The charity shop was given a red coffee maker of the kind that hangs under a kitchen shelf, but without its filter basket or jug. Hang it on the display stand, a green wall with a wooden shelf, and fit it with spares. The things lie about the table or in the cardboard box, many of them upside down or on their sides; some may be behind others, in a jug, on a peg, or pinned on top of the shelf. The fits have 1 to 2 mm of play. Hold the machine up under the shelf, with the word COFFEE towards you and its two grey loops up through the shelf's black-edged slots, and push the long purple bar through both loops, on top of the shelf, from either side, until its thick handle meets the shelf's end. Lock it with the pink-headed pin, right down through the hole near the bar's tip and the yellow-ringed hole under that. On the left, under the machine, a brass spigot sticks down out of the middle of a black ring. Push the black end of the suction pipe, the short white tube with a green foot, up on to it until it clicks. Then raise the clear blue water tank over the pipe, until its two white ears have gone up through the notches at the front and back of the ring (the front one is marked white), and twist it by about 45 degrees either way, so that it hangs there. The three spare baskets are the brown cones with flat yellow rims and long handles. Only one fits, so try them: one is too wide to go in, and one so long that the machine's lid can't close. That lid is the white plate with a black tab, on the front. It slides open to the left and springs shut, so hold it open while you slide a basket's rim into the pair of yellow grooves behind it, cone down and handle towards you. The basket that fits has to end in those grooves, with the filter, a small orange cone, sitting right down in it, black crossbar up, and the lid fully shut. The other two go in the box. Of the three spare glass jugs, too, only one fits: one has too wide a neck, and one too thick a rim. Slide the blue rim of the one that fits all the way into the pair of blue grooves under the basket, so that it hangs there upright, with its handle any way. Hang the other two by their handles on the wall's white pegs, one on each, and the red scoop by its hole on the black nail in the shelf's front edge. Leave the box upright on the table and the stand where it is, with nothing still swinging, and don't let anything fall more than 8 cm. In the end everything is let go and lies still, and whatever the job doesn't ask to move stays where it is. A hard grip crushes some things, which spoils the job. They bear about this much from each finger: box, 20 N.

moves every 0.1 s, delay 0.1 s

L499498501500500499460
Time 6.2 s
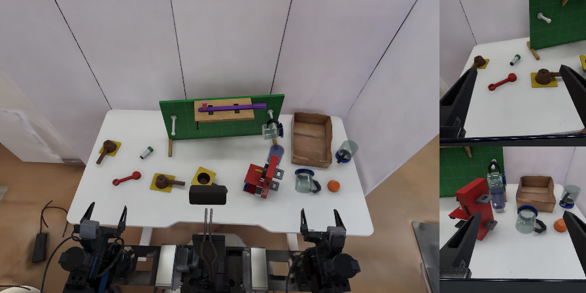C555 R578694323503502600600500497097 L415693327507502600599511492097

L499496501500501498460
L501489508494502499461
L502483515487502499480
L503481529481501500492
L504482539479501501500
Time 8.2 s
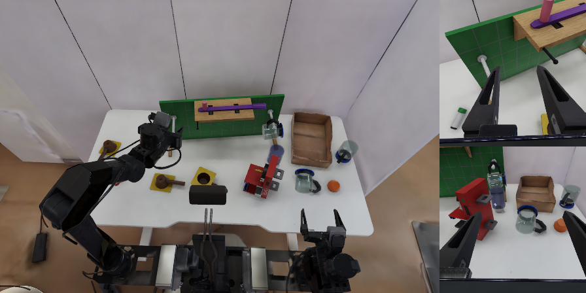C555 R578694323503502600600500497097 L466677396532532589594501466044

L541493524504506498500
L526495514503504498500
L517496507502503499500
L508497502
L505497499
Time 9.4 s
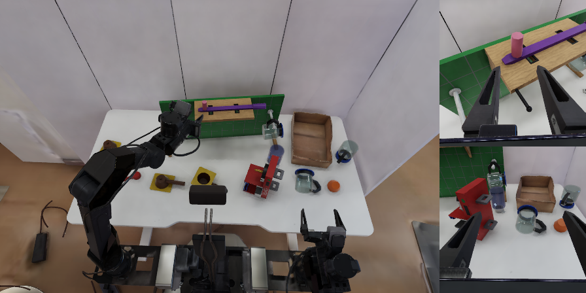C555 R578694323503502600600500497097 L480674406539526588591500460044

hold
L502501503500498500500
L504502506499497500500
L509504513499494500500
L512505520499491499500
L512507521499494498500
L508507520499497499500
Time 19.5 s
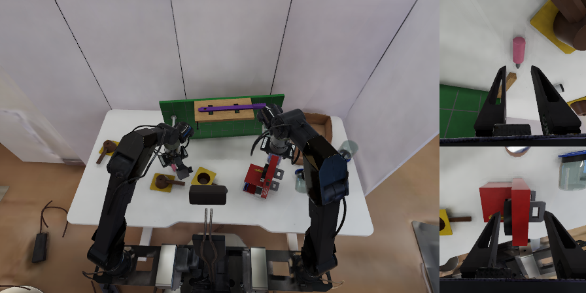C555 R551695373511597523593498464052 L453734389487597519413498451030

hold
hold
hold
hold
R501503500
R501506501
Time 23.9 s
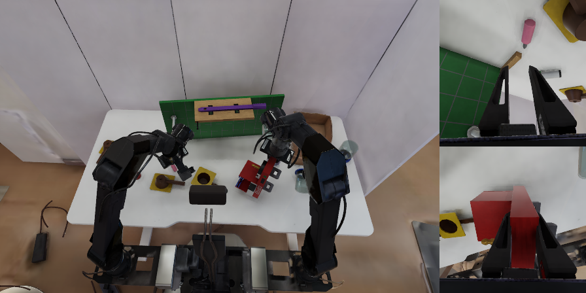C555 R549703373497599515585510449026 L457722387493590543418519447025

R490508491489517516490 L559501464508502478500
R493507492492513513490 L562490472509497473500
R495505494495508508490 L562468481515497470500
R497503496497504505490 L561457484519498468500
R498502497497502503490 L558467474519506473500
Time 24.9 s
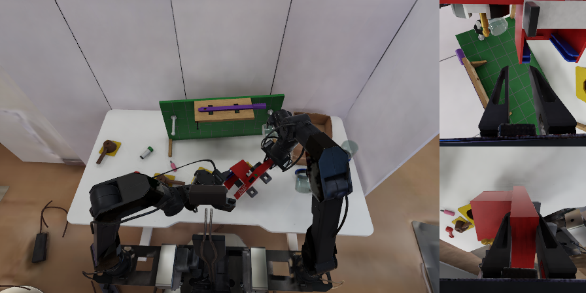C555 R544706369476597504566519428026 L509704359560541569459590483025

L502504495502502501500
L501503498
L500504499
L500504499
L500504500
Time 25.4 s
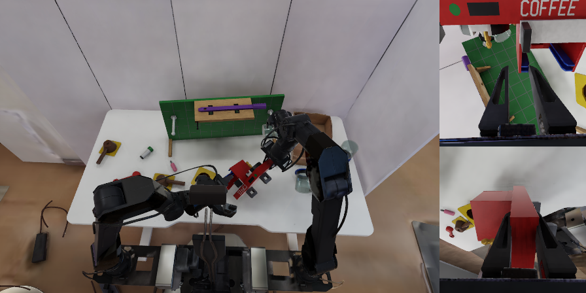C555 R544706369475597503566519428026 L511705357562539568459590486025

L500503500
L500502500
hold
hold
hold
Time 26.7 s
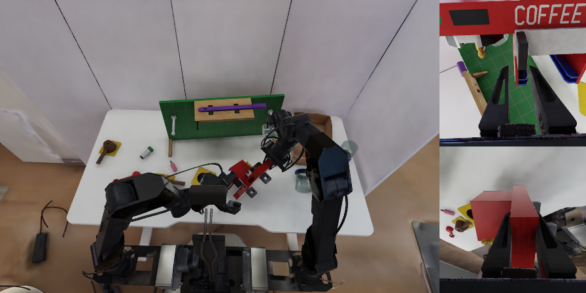C555 R544706369475597503566519428026 L515710362562540568457589486025

L512506516
L512505515
L509506512
L506504509
L503501506499500500475
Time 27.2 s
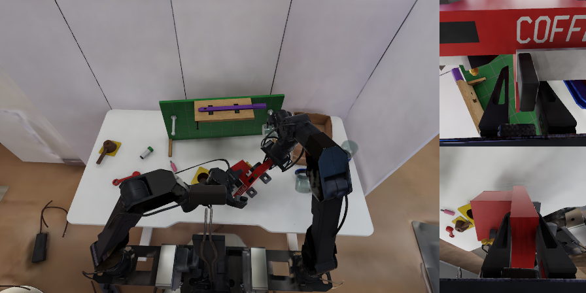C555 R544706369475597503566519428026 L520714368562540568458590486025

L501499503499500499475
L500498503500499499489
L499499502
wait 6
R500500500501500500516
R500500500501500500516
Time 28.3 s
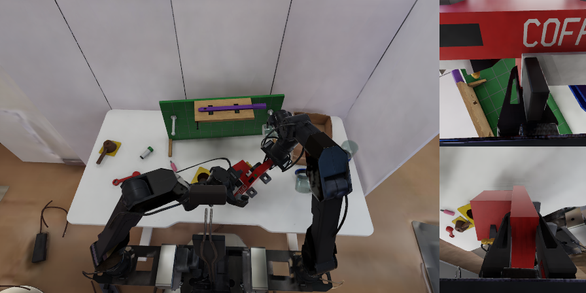C555 R544706369475597503566519427027 L521713369562540567458590486004

R501500500500500499513
R501502500 L502493501
R500503500 L503487501502501496497
R500502501 L503490501501501497497
L501494501
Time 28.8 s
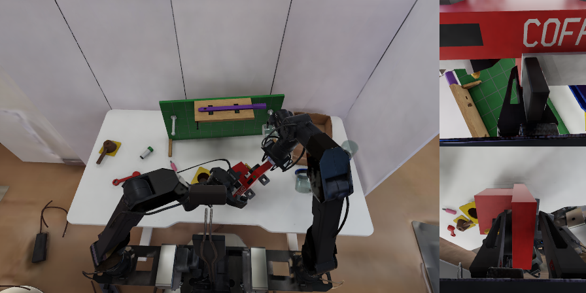C555 R544705369475597504566520427041 L520716369561542567456589485004

R501497500
R502493500
R504483500
R507476500
R508473501
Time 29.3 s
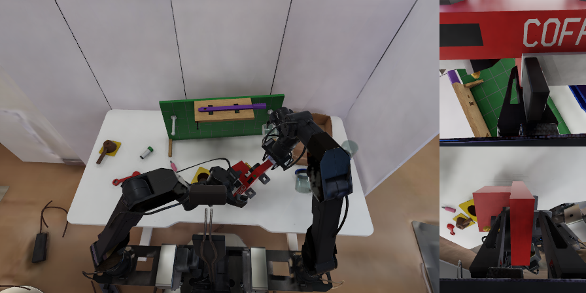C555 R545701368475597503566519427041 L521715369562541567457589485004

R507475501
R505483501
R503491502
R502497501
hold
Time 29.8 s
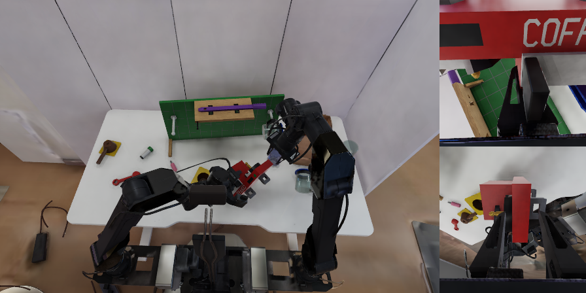C555 R547692368475597504566520428041 L521715369562541567457589485004

hold
hold
R501499503502501501506 L503502502499497498497
R500499505504502502506 L505504504498495496497
R499497513511504506500 L509511512493488487497
R498495519517506509500 L512518519489481480497
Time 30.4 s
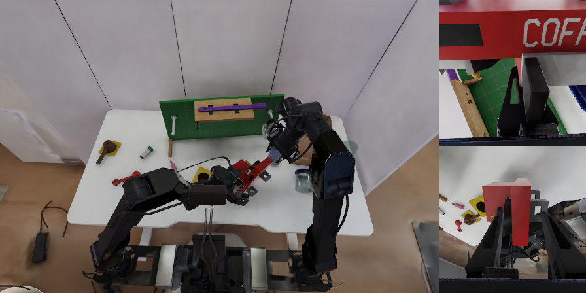C555 R547692371473596509564525428046 L522715371560539570464591480004

R499493523523509511500 L503513525489476474497
R498494525525510512500 L493506526489474470497
R498495524524509512500 L482499525491473467497
R498495523523509512500 L475496525493472466497
R498497522522508512500 L476507526494474466497
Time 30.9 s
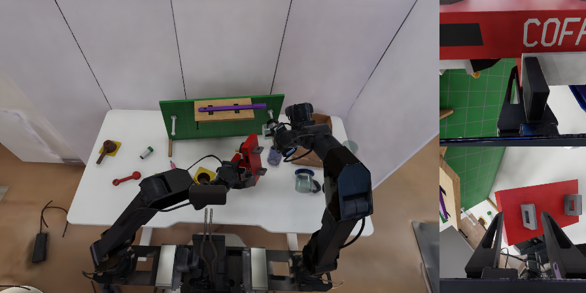C555 R545689386460576552544565438046 L519716383541527587529587459004

R497497521522507511500 L480519527495476465497
R497499521520508510500 L486525535497477464497
R497500520519508510500 L491525542499477464497
R497500520519507510500 L491509547504478464497
R497503520519507510500 L489496548507479465497
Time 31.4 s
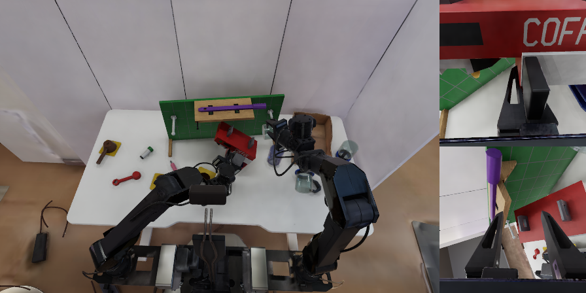C555 R544683400459535584518594470046 L510722403511512599591538486004

R496505520517507509500 L487486541508483470497
R496505519516506509500 L487483533507487476497
R496504516514505507500 L492490519504492485497
R497506512510504505500 L496496510502496493497
R497505507506502504500 L498502503500498498497
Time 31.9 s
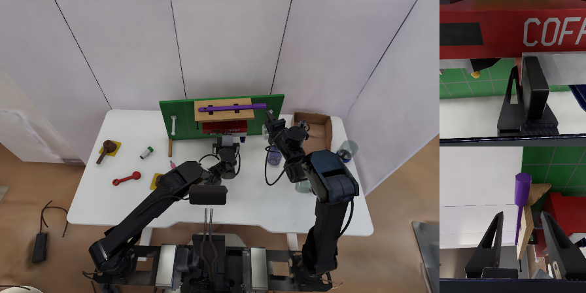C555 R544682409465505594503600496046 L505715417493501600600503507004

R498503504504501502500 L500505500
R499502501 L501505499
R499502499 L501504499
R499502498 L501504498
R499502498 L501504498
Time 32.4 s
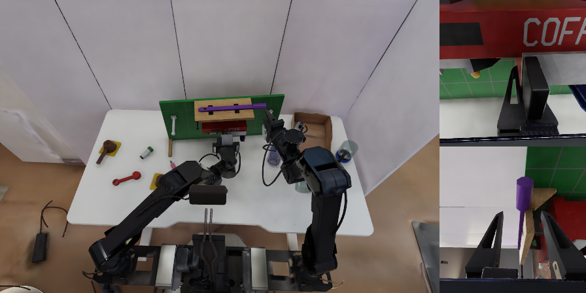C555 R543682411467499594501600501046 L505715418492501600600502508004

L500503499
L501502499
hold
hold
hold
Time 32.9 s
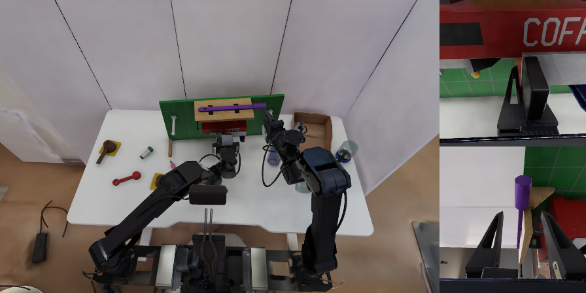C555 R543683410467499594501600501046 L505716418491502600600502509004

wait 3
R498500504
R497500508
R493502517499499501500
R491501524
R491501524
R492500522
R492499520
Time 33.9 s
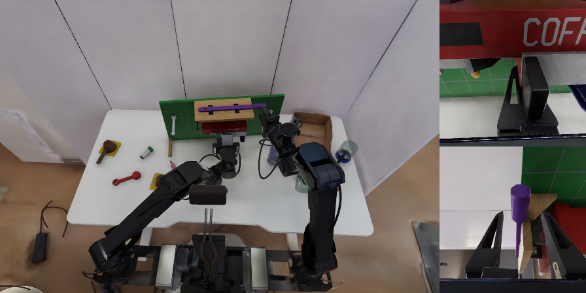C555 R540684419466500594500600500046 L505716417491502600600502509004

R492499519
R494499515
R496500510
R499499506500500501460
R499499503500500501460
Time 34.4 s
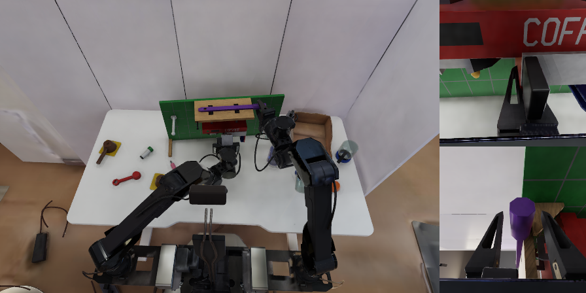C555 R537684425466500594500600500039 L505716417491502600600502509004

R500499501500500500468
R500501501500500500479
R500501501500500500479
R500501501500500500479
R500497501
R500494500
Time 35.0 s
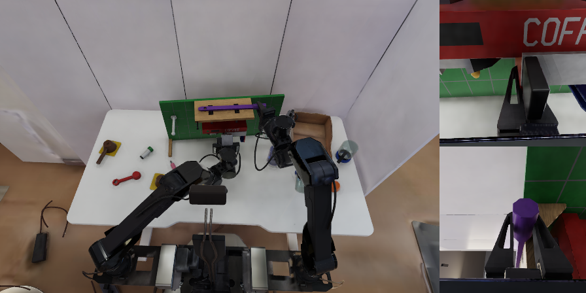C555 R537683426466500594499600500022 L505716417491502600600502509004

R500492500
R500492500
R500493500
R500494499
R500494499
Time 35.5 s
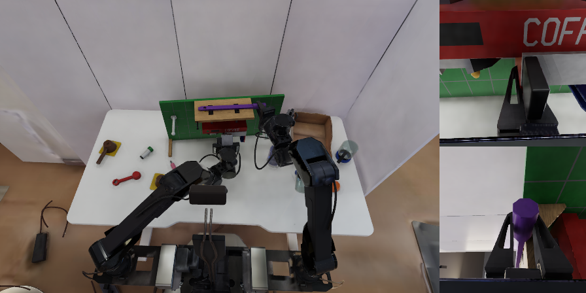C555 R537683426466502594500600498022 L505716417491502600600502509004

R500494499
R500494499
R500494499
R500494500
R500496500
R500497500
R500498500
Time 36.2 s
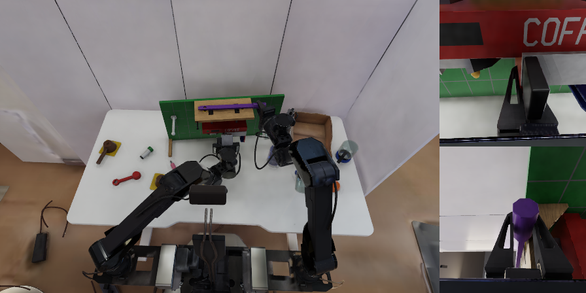C555 R537682426466501594500600499022 L505716417491502600600502509004

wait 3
R506500501
R512500501
R529501503
R543502504501500499490
R554504505
R557507506
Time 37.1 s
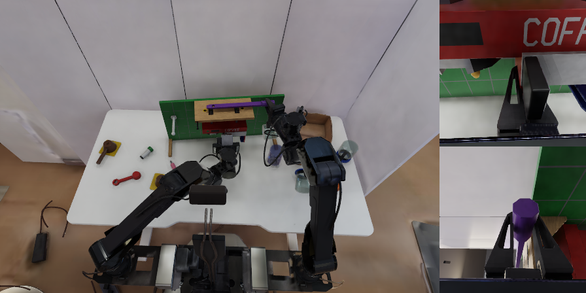C555 R548680427464498593499600502022 L505716417491502600600502509004

R558506506
R558506506499502499490
R552506505
R546506505
R530506504
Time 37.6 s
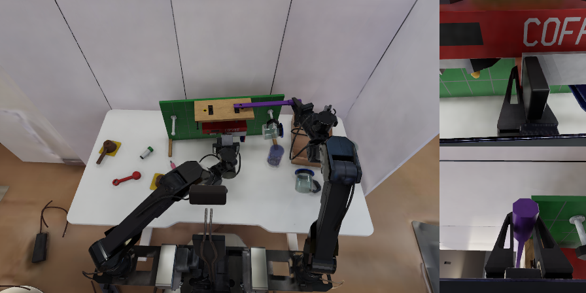C555 R573680428465498594501600502022 L505716417491502600600502509004

R518505503499501499490
R508505502
R503504501
R502504500
R502505500
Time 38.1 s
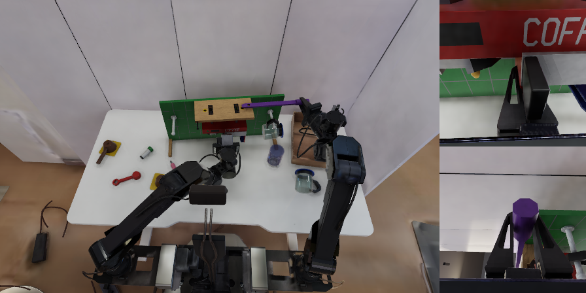C555 R579681429465499594502600502022 L505716417491502600600502509004

R502505501
R502505501
R501503500
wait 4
L500498500501500499497
L500496500
L501493499
L502490498501500499497
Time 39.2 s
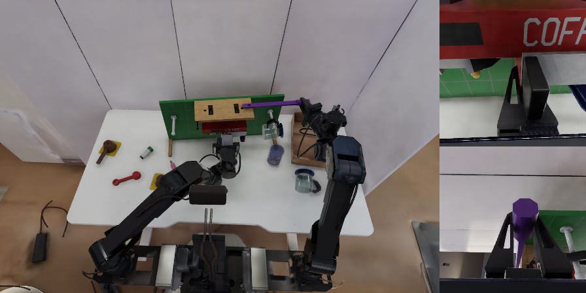C555 R579681429466499594502600502022 L505716417491501600600501509004

L502489498
L501490499
L500494500
L499496500
L499497500
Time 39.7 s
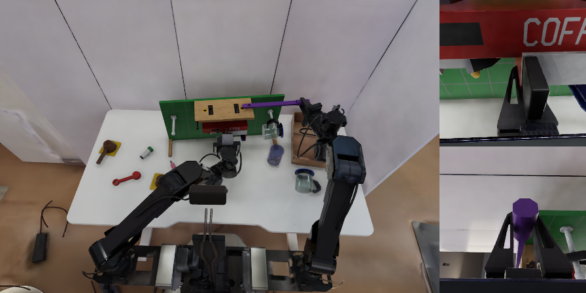C555 R579681429466499594502600502022 L506713417492501600600500508004

L499497500
L500497501
L500497501
L500497501
L499498500
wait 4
L498500502
L497500503
L497497503
L497494502
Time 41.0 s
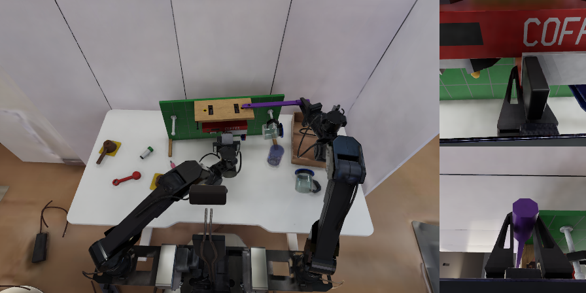C555 R579681429466499594502600502022 L505712417491500600600500509004

L498493501
L499494501
L499497501
L499498501
hold
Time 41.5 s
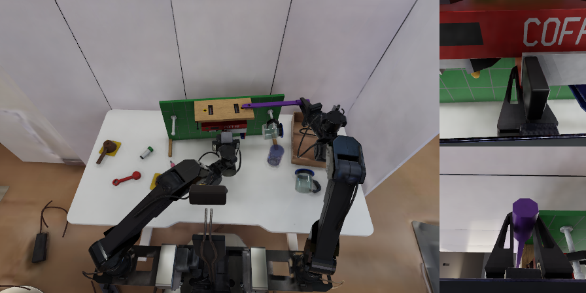C555 R579681429466499594502600502022 L505710417491500600600500509004

hold
hold
hold
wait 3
L500498500
L500496500
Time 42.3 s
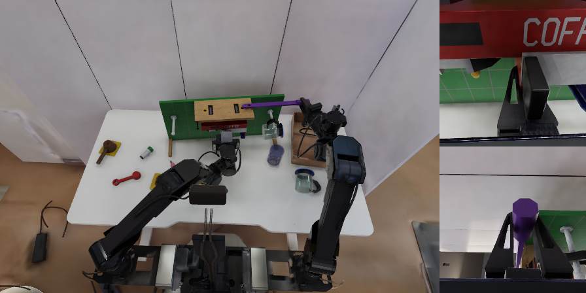C555 R579681429466499594502600502022 L505710417492500600600500508004

L501491499
L502487498501501500497
L502486498
L502488498
L502492499
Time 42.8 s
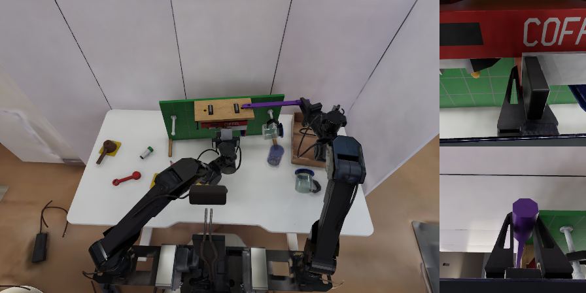C555 R579681429466499594502600502022 L505705417492500600600500508004

L502495499
L502497499
L502499499
L502499499
L502499499
L502500499
L502500499
hold
R497501499
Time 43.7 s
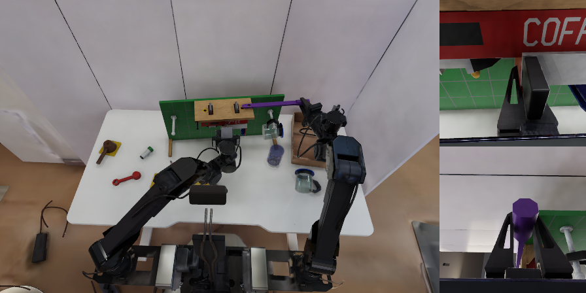C555 R579681429466499594502600502022 L505704417492500600600500508004

R494501498
R493501498
R492503498500500499490
R495502499
R497501500
hold
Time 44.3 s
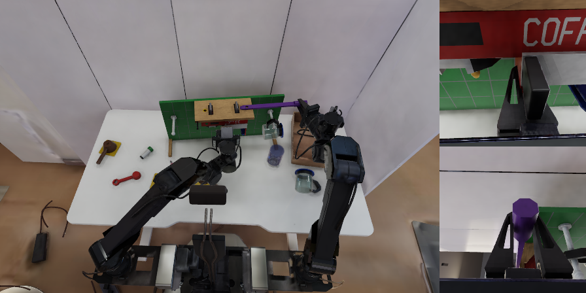C555 R577683429466499594502600501022 L505704418492500600600500508004

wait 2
R497500500
R497501500500501501490
R494501499
R490500498
R488500498
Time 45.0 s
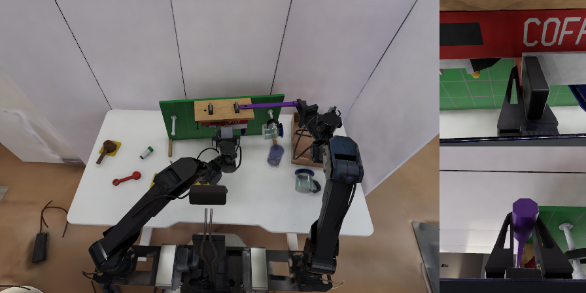C555 R576683429467499594502600501022 L505704417492500600600500508004

R487499498
R490499499
R492499499
R496499499
R498499499
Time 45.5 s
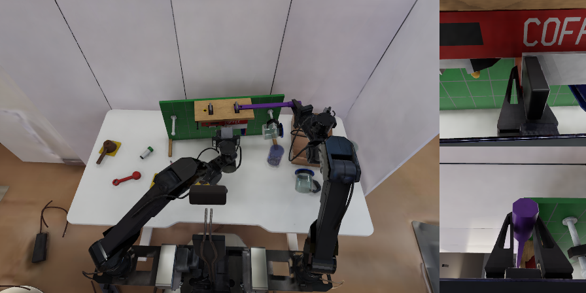C555 R571683428466499594501600501022 L505704417492500600600500508004

hold
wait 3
R496500499
R492500499
R483500498
R477499498
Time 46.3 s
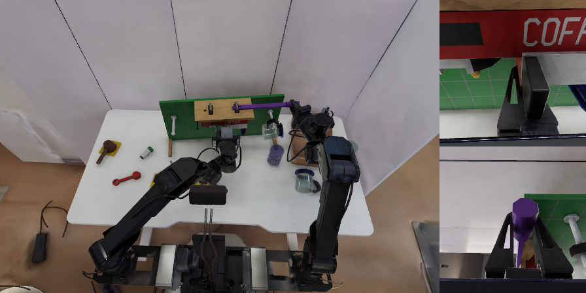C555 R569683428467499594501600501022 L505704417492500600600500508004

R474499497
R474499497
R474499497
R474499497501500500490
R477499497
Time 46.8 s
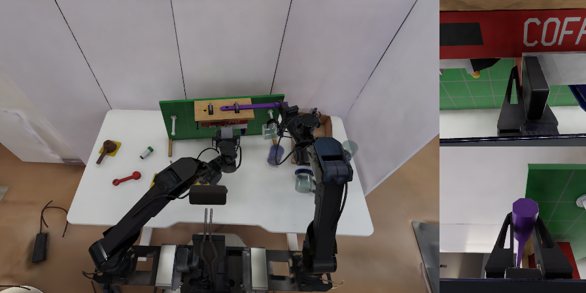C555 R557683427467499594502600501022 L505704417492500600600500508004

R479500497
R482499498
R484499499
R483500499
R481501499
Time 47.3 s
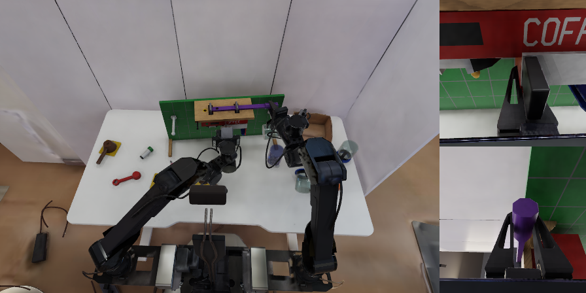C555 R548683426468499595502600502022 L505704417492500600600500508004

R478502499
R477501499
R481500499
R484500500
R489500501
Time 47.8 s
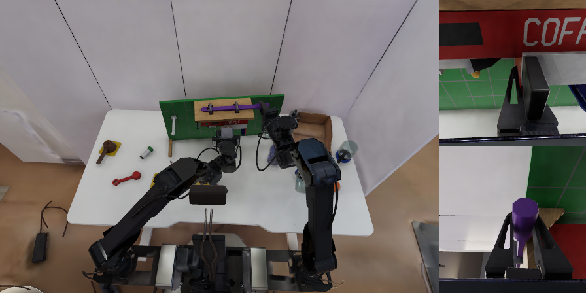C555 R540682425468499595502600502022 L505704417492500600600500508004

R491500501
R495500501
R497500501
R498500501
R498500501
R498500501
R498500501
R498500501
hold
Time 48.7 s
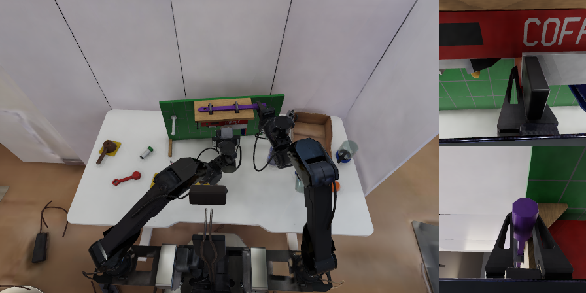C555 R537682425468499595502600502022 L505704417492500600600500508004

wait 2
L500500500500500500518
L500500500500500500518
L500501499500500501512
L500505499
L500505500
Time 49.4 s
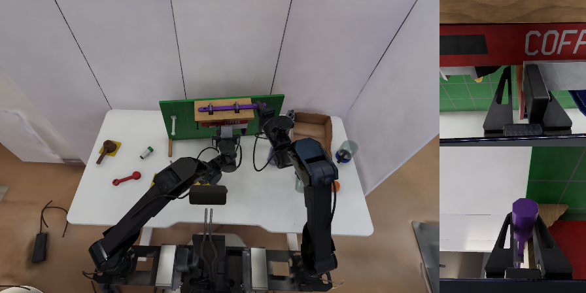C555 R537683425468499595501600502022 L505702417492499600600499508020

L500505500
L500504500
L500502500
hold
R500499500500500501514 L500501495
R500499500500500501514 L500501490
R500500500500500501511 L502502480
R504501501 L504500472
R506501498 L505499464
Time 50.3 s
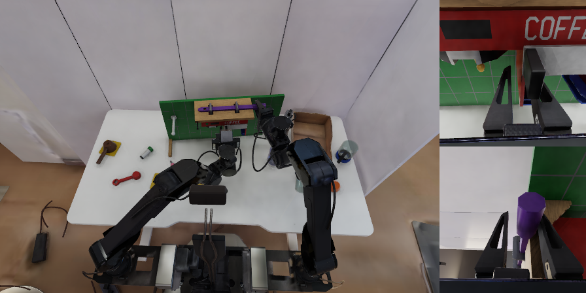C555 R536682425467498594501600503034 L505703412491498600600499509020

R507501494 L506500459
R509502487 L504500470
R510501481 L503500482
R511500477 L499500494
R511501475
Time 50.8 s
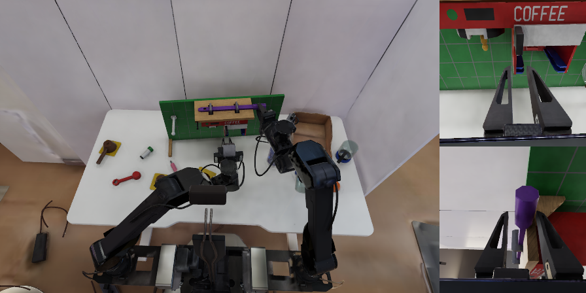C555 R538682420467498594501600503034 L507703399493498600600499507020

R509502482
R506502489
R504501495
R503501498
R503501499
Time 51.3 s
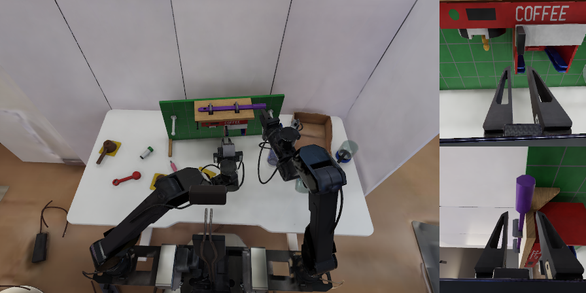C555 R540683414467498594501600502034 L507703399492499600600499508020

R503501499
R503501499
R503501499
hold
hold
hold
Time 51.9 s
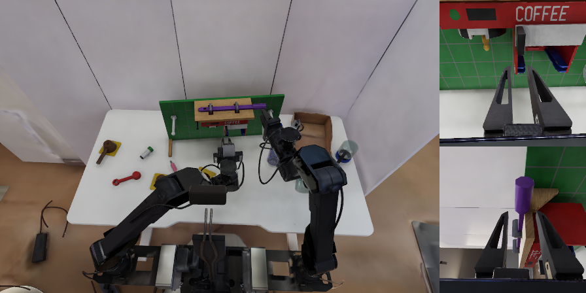C555 R541683413467498595501600502034 L507703399492499600600499508020

hold
L499502499499500503523
L498503498497500506523
L493509495493502517511
L487513492490504527500
L480516489486506534500
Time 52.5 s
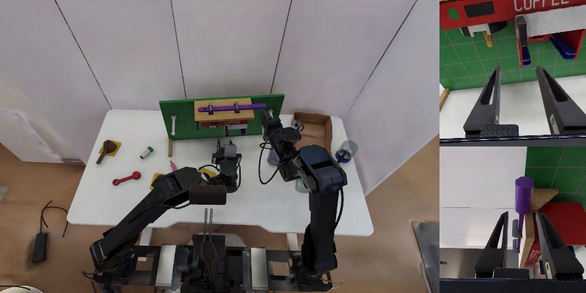C555 R541683413467498595501600502034 L505706397493504600598518506042

L476518489484507539500
L473514494484509540500
L473512497483510539500
L471507505483511538500
L472503511482513536500
